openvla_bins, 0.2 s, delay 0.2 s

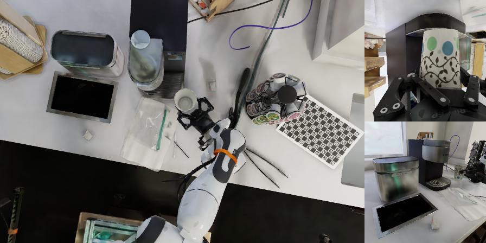R 8 -84 1409, -60 -75 27, -79 61 -7, 78. Camera 1526, 1 -9 -100

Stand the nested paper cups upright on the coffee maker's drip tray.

128 128 128 128 127 127 226
